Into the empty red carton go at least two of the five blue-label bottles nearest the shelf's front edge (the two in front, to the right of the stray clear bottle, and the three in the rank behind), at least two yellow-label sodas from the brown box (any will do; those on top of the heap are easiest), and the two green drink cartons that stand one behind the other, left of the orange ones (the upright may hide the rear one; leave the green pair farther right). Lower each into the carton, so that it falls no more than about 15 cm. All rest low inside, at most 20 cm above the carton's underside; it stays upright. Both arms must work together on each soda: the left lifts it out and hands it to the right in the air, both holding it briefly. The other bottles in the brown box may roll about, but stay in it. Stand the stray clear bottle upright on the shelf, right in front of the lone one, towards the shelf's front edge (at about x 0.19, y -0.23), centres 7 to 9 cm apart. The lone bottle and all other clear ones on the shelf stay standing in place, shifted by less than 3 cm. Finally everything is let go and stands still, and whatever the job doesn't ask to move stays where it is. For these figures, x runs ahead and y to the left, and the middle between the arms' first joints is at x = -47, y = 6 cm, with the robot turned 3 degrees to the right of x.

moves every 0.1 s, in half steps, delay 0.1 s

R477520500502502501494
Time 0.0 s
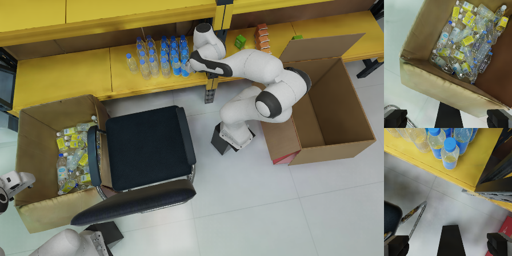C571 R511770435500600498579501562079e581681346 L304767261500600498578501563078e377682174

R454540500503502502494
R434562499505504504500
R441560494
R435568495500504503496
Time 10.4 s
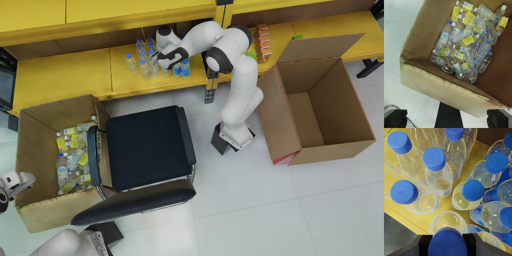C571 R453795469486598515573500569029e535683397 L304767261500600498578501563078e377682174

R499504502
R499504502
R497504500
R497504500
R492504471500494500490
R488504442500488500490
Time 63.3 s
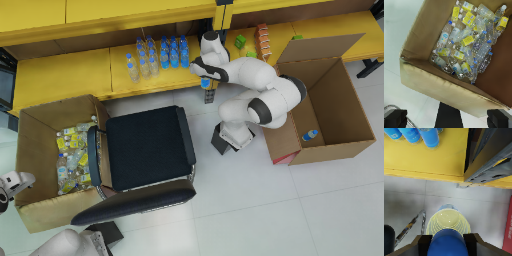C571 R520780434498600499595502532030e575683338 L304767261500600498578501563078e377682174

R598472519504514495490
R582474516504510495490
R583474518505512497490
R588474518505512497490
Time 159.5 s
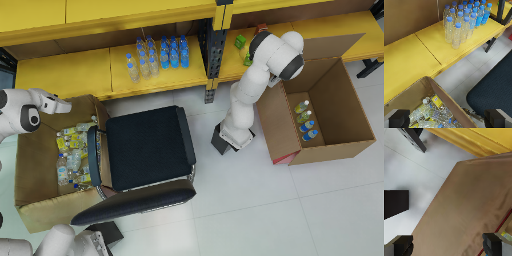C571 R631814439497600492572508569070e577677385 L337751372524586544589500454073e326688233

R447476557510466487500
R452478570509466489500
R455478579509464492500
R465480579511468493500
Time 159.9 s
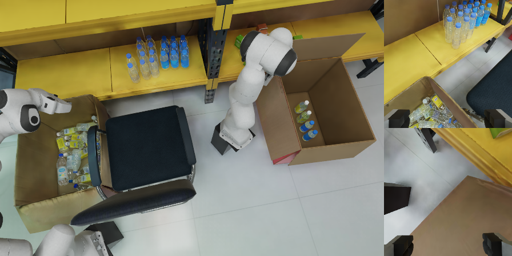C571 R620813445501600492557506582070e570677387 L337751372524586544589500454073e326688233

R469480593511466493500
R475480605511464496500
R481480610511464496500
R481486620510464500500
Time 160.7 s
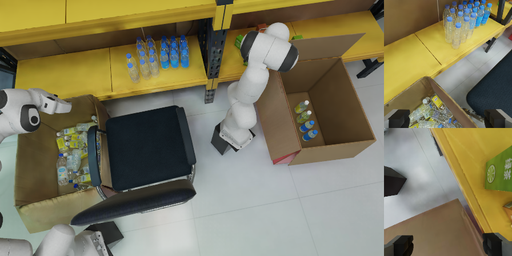C571 R609809465507600495522504598070e573678390 L337751372524586544589500454073e326688233

R478502633507470511500e591538549
R488504608505478509500
R494504595504480508500
R501502585505482507500
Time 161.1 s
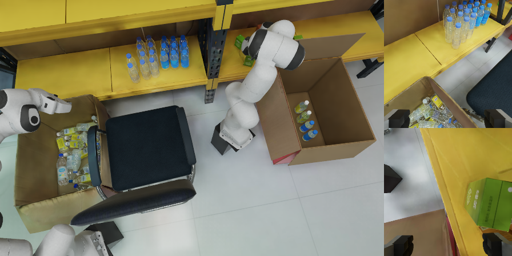C571 R604809479504600496507503600070e581680394 L337751372524586544589500454073e326688233

R505502581505484507500
R506502576506488505500
R505504571506490505500
R506504563506492505500
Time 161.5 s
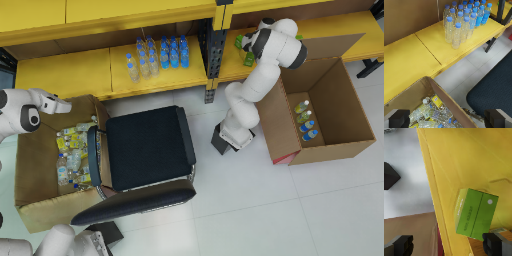C571 R602808485502600497499503600070e584682396 L337751372524586544589500454073e326688233

R507506559506492505500
R508504557505492504500
R508504557505494504500
R508504557505494504500
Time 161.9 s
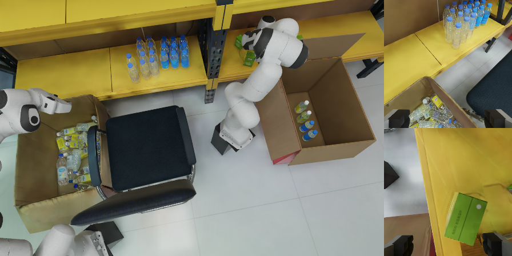C571 R601808489501600498494502600070e586683398 L337751372524586544589500454073e326688233

R509504553505496504500
R511506544
R512508540
R513508538
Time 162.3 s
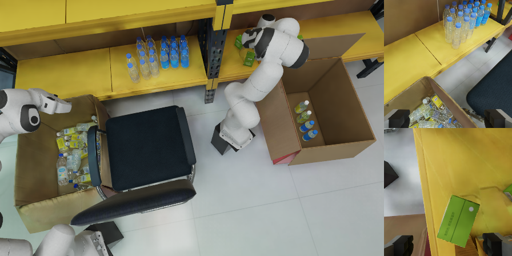C571 R601807491500600498492502600070e588684399 L337751372524586544589500454073e326688233

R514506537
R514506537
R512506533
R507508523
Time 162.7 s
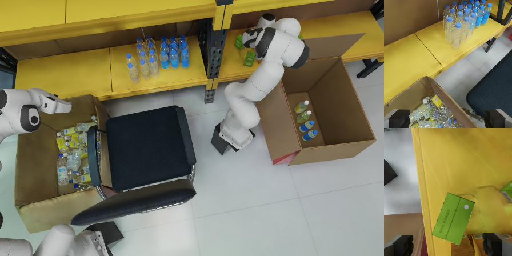C571 R602807493500600499491501600070e589685400 L337751372524586544589500454073e326688233

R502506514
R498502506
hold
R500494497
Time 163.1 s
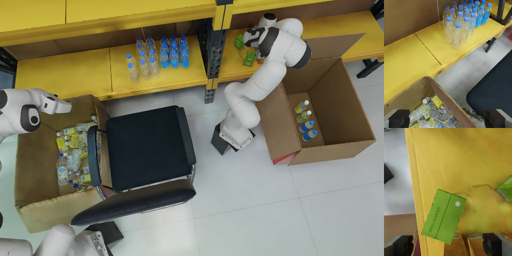C571 R602809496498600500492500600070e592687401 L337751372524586544589500454073e326688233

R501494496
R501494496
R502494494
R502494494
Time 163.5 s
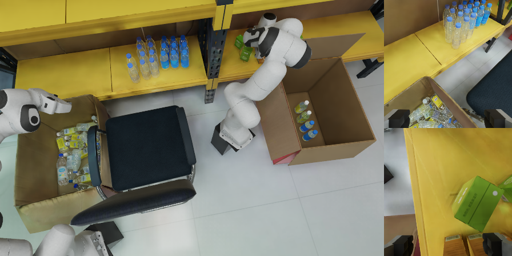C571 R602809496498600500492500600070e593687401 L337751372524586544589500454073e326688233

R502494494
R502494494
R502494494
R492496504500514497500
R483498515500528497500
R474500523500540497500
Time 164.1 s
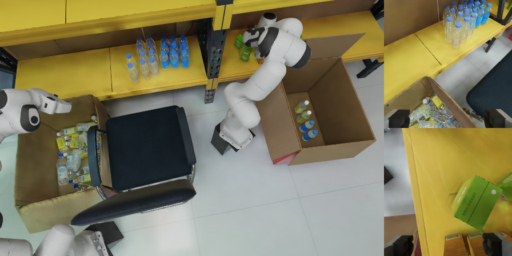C571 R602809496499600500496500600070e592687402 L337751372524586544589500454073e326688233

R471502530498544499500
R471504536500546500500
R475508539500546500500
R475514539499548502500
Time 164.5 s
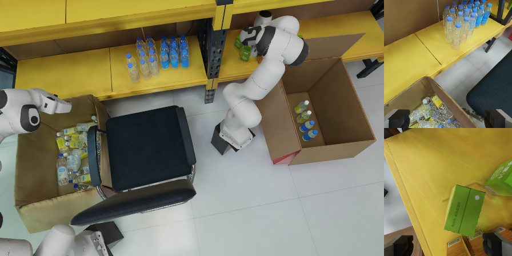C571 R597808500501600500519500598070e590687404 L337751372524586544589500454073e326688233

R475520539500548503500
R482536532499534504500
R489550524499520504500
R495558519499510507500
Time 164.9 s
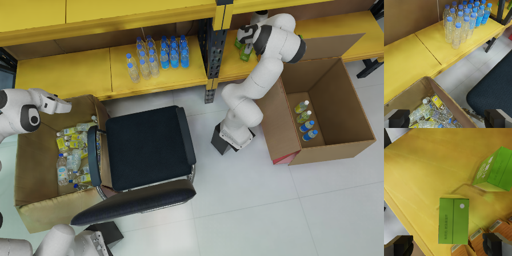C571 R594808503503600500540499592070e588688407 L337751372524586544589500454073e326688233

R496560518499506507500
R497556520501502508500
R495550522504502508500
R493546522504502508500
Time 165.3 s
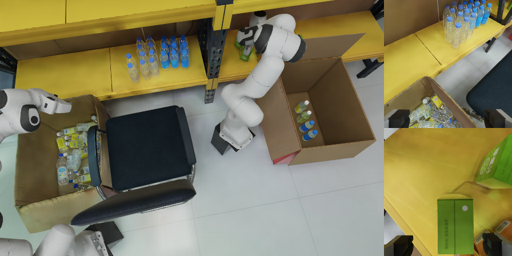C571 R594813503503600498543501590070e589690410 L337751372524586544589500454073e326688233

R494544521505502507500
R492544519505502507500
R492538519505502507500
R494534518505500507500
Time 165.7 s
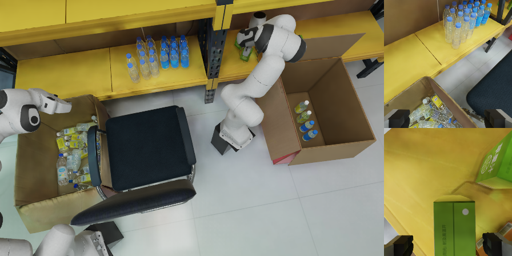C571 R594816504503600498544501590070e591692411 L337751372524586544589500454073e326688233

R494528518503500505500
R495526519503500505500
R495524519503500505500
R494526518503500505500
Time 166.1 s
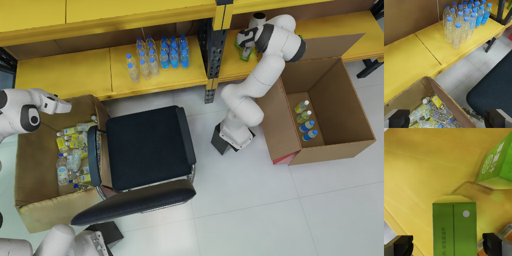C571 R594817504503600498544501590070e591693412 L337751372524586544589500454073e326688233

R495524516503500505500
R497520510
R499510507
hold
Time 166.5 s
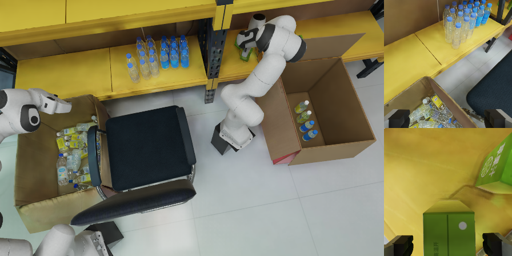C571 R593820506500600499544501590070e593695414 L337751372524586544589500454073e326688233

R500494500
R500492497
R499492494
R499494494
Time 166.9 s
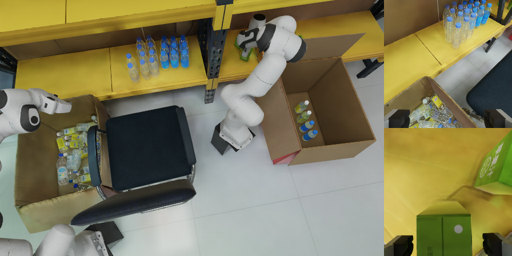C571 R594821507500600500544500590070e594696415 L337751372524586544589500454073e326688233

R499494494
R499494494
R499494494
R499494494
R499494494
R499494494500500500460
R499494494500500500460
R499496494500500500460
R499498494500500500461
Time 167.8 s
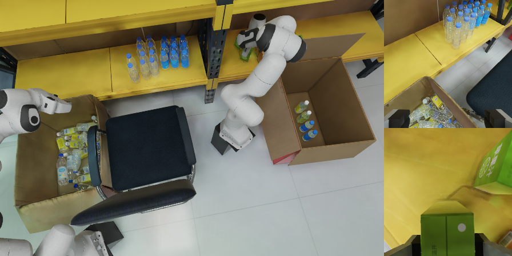C571 R594820506500600500544500590040e593695414 L337751372524586544589500454073e326688233

R500498497500500500461
R500498497500500500462
hold
R502478501
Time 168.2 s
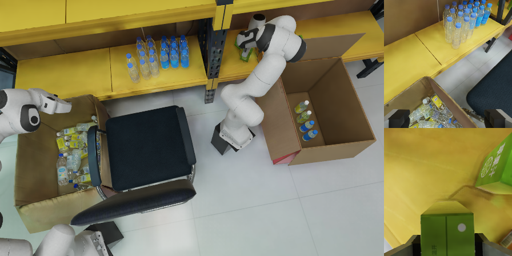C571 R593820506500600500544500590039e593695414 L337751372524586544589500454073e326688233

R502458501
R502460501
R501468498
R501482493
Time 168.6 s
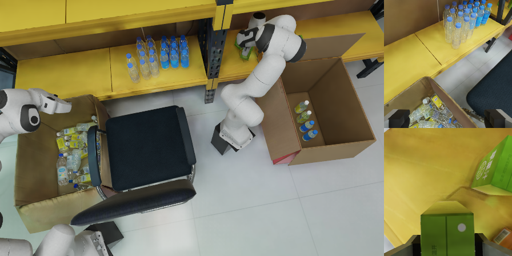C571 R594816507502600501543498590039e592693413 L337751372524586544589500454073e326688233

R499492494495502506490
R499496494495502506490
R500496497495502506490
R500496500
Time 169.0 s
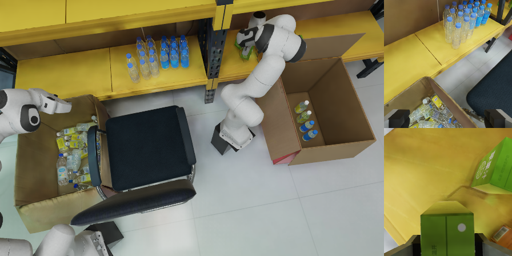C571 R593815506501600501544499590039e591692412 L337751372524586544589500454073e326688233

R502494501
R502496504
R502496504
R501498506
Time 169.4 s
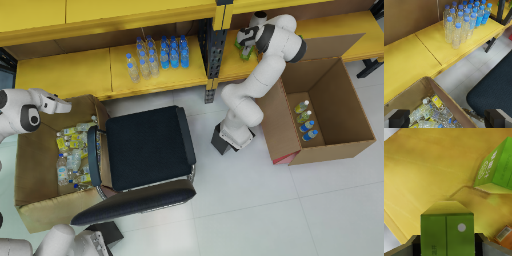C571 R593815505500600499544501590039e592692411 L337751372524586544589500454073e326688233

R499498504
R500500503
hold
hold
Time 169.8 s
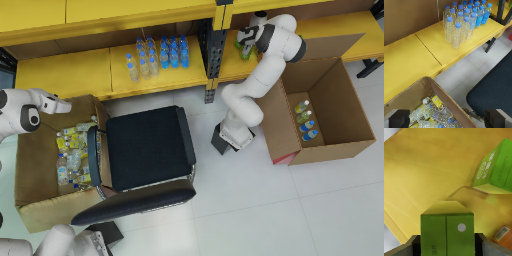C571 R594814506500600499544501590039e591692411 L337751372524586544589500454073e326688233

hold
R510490475500506500490
R521480451500512500490
R533468424500516497490
R527470427499514494490
R526470416501516493490
